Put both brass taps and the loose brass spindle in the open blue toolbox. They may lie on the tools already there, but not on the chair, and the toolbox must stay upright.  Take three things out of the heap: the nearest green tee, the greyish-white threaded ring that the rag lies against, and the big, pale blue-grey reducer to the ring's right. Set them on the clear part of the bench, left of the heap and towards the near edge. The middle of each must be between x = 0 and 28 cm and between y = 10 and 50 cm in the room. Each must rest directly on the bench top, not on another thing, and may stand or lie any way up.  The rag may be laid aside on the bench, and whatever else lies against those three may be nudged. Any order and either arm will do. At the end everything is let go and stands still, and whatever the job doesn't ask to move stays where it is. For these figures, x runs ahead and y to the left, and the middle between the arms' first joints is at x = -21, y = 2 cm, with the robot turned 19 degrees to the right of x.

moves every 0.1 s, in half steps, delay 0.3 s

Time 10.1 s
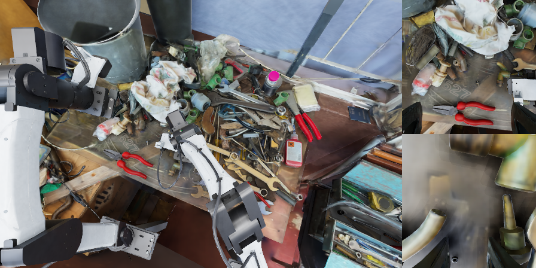C569 R485690305486598511523493597035 L439616319514589543595499470079

R497452494508502500500
R494420492506500497500
R487412493503518497500
R479406493504536498500
R476420493506558503500
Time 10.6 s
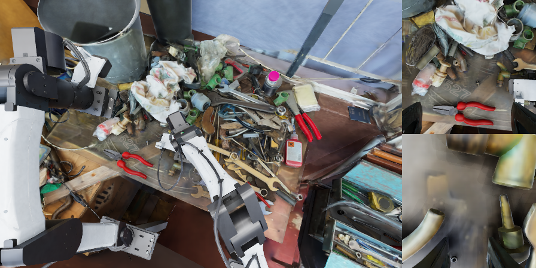C569 R485690305487598514525490596035 L439616319514589543595499470079

R476440482502572504500
R474452472497580506500
R471452475500586508500
R471458478502588510500
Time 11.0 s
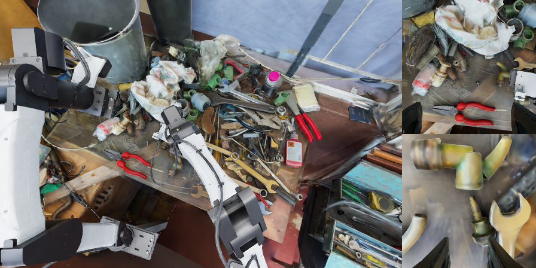C569 R484682309492597523547484587035 L439616319514589543595499470079

R474474475500590511500
R475486474500590511500
R478494474500590511500
R478496474502590513500
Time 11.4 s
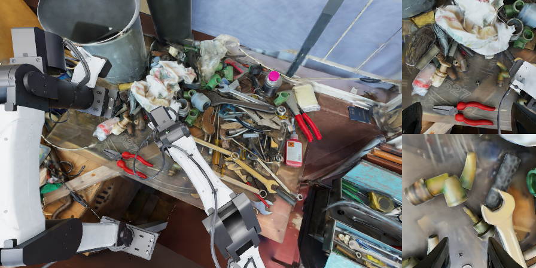C569 R479676311496595532579483559035 L439616319514589543595499470079

R480494475503588514500
R480490478507588515500
R480488478509586517500
R482490475510582515505
